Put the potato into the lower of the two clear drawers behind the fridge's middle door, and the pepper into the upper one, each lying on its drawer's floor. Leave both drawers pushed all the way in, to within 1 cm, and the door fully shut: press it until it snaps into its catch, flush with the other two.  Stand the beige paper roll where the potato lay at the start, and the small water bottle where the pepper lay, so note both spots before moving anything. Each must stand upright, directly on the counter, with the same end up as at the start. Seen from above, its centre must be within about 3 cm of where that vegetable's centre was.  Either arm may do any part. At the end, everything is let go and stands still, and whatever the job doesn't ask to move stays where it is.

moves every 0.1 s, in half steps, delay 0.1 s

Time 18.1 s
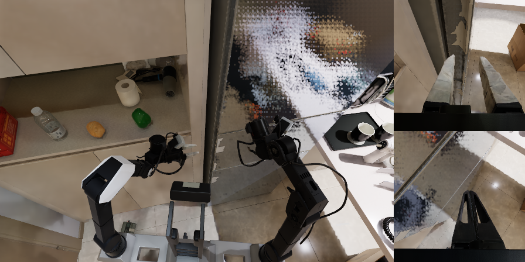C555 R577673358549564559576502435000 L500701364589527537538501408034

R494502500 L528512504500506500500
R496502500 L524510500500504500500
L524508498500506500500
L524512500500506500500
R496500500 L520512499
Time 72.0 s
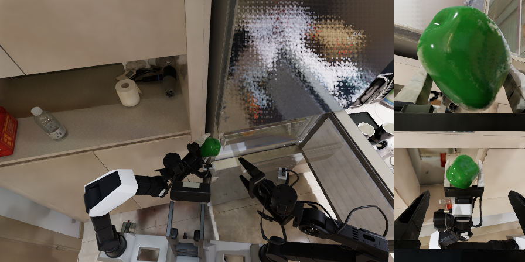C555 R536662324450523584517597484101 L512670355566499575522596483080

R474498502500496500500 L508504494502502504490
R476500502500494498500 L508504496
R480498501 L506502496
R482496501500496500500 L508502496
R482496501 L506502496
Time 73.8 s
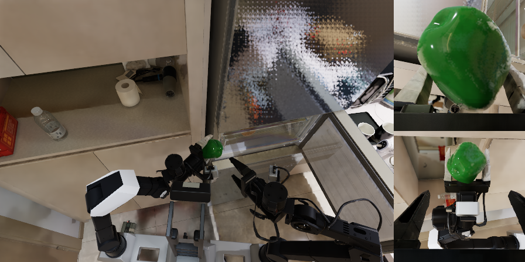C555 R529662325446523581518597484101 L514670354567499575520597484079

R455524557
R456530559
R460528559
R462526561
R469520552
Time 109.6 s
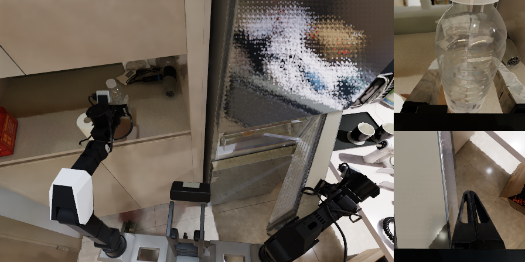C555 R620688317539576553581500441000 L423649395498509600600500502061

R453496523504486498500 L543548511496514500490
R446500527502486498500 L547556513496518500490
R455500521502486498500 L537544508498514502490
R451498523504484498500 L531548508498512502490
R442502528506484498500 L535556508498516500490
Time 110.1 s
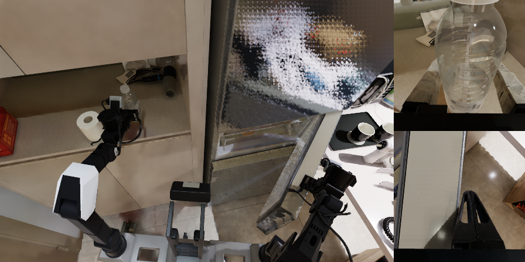C555 R610688322535575557586499449000 L431658397508510599600500492061

R428502535510476497500 L532554506498514500490
R420504535510472497500 L520552505496508502490
R428508535514476495500 L514540503496506502490
R428512539520474495500 L512530501
R436516534518476495500 L510520499
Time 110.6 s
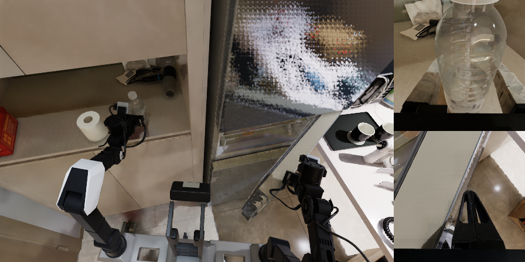C555 R594688331528567569593499463000 L436669399516511598599501484061

R444516528516480497500 L510518499498504500490
R455514521512484497500 L508516499
R473508512506490498500 L506510500
R479506509506492500500 L504508500
R481504511508494499500 L504508500
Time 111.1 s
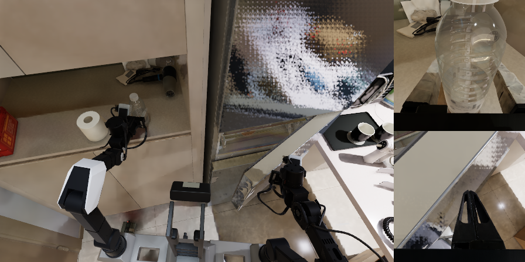C555 R584691336521559578597499475000 L437671399517511598599500483061

R481506511506494500500 L504510500
R483504509506494500500 L506510500
R485504509504496500500 L506508500
R486506507504496498500 L506508500
R487504509504494498500 L506508500
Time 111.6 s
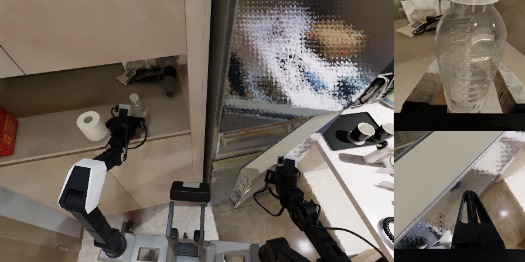C555 R580691339517553583598500479000 L437671399517511598599500483061

R486504507504494500500 L506508500
R490502505 L506506500
R494504502 L504504500
hold
hold
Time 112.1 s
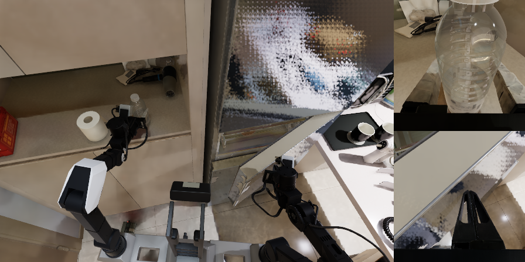C555 R578692340516551585598500482000 L437671398518511598598500482061

hold
hold
R477506519506494498500 L500502500500502500532
R454510539514488497500 L500502500500502500532
R439516550518482499500 L498502500500500500527
R439518548518480499500 L498504502500500500508
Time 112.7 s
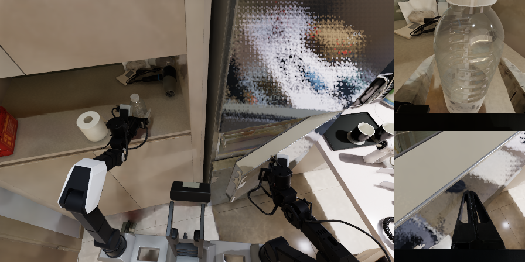C555 R573692345512545589599500486000 L438671398519510598598500481087

R445520548516484497500 L495500488
R447520547516486497500 L492496474
R453518551514486499500 L492490464
R459518551512488499500 L492484462
R463514554510490499500 L492488464
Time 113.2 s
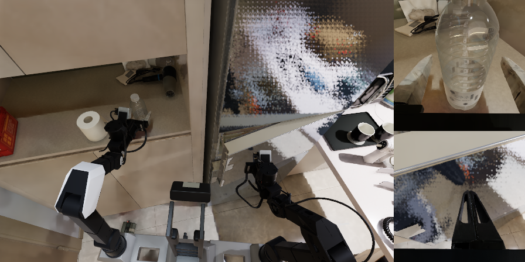C555 R560695357500530595600500500000 L437671394519510598598500481092

R465516554510490499500 L492492464
R471512552508490499500 L489484455496500500500
R477510550506494500500 L488476445494500500500
R485504547506496500500 L486468443496498500500
R485498547508496501500 L487470447
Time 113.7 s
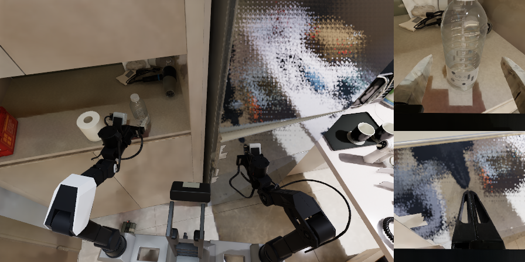C555 R552698369492524597600500508000 L435668384519514597598501481092

R491498541506498500500 L491478456498500500500
R492498533504498500500 L494482464
R494496526 L494486474498500500500
R495496522504498500500 L495488478
R497496516 L495490482498500500500
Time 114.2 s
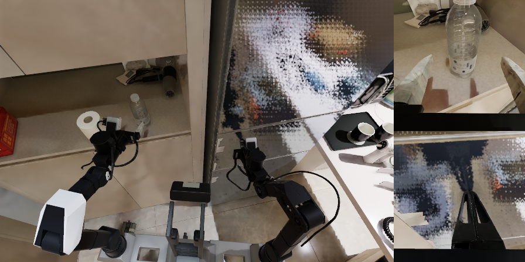C555 R550698375490521597599499511000 L434665375519516597598501481092

R497496516 L497490486
R497496516 L497490488
R497496516 L497490488
R504482498500500502500 L497492490
R509468479496500502500 L498492492
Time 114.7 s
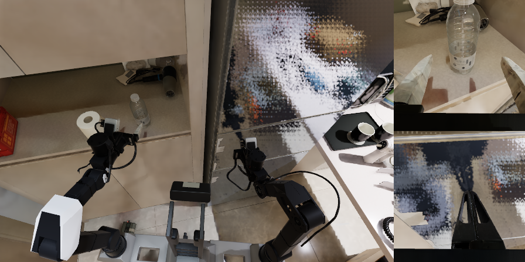C555 R550698375490521597599499511000 L433663373519518597598501481092

R512454463496502500500 L500496496
R515442455498504500500 L500496498
R511448457498502502500 L498496498
R512456463496502502500 L498496498
R510464471
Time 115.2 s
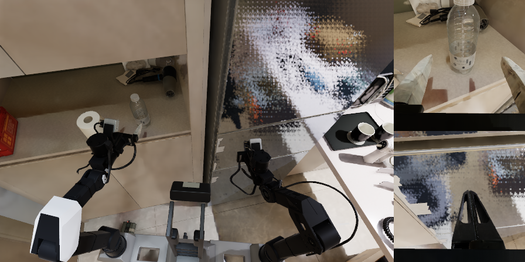C555 R552692368491526596600499510000 L433663372519517597598501481092

R505474484
R505480486500502500500
R505484486
R505480486
R505480486500500502500
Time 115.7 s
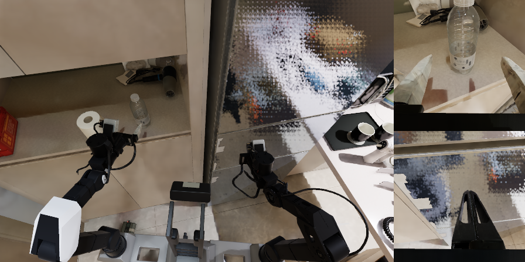C555 R554687363492529595600499509000 L433663372519517597598501481092

R505482488
R503482488498502500500
R503482488
R501484492
R502488496
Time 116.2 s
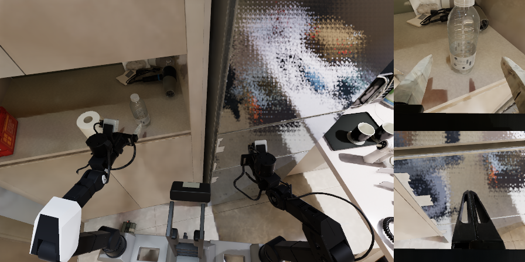C555 R554685360493531595600499508000 L433663372519517597598501481092

R502494500
R502496500
R502494500
R502496500
R502494500
R502496500
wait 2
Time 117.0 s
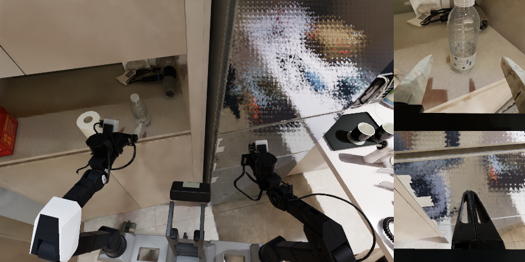C555 R554683360492530595600499508000 L433663372518517597598501481092

hold
R500498494500500500540
R501496488500500500540
R501494486500500500540
R501496486500500500540
R499498488500500500540
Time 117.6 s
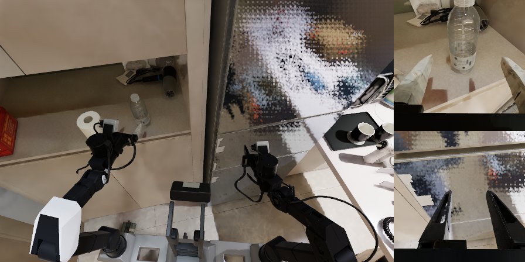C555 R555683358493530595600499508044 L433663372518517597598501481092

R499500488500500500540
R499502492500498500526
R500504496498498500512
R500504498
hold
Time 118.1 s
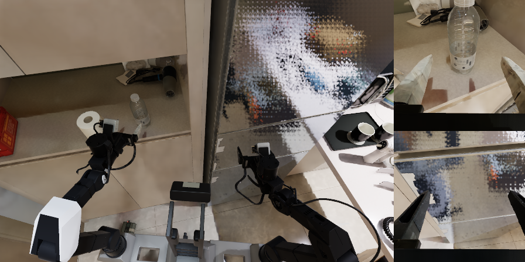C555 R555682356492530595600500508100 L433663372518517597598501481092

hold
hold
hold
hold
hold
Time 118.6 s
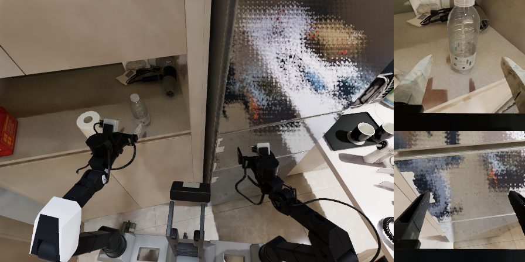C555 R555682356492530595600499508101 L433663372518517597598501481092

hold
hold
hold
hold
hold
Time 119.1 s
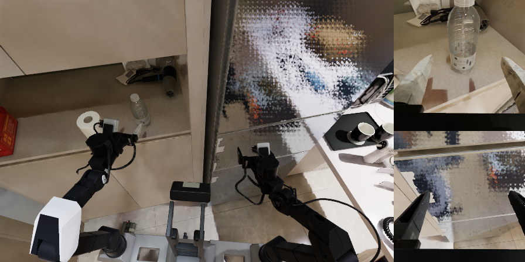C555 R555682356492530595600499508101 L433663372518517597598501481092

hold
hold
hold
hold
hold
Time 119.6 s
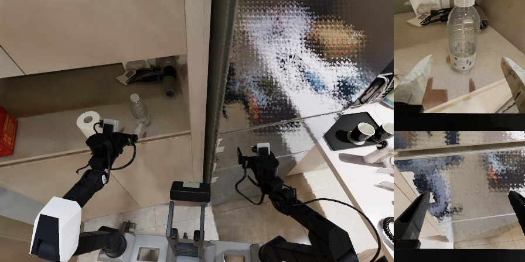C555 R555682356492530595600499508101 L433663372518517597598501481092

done
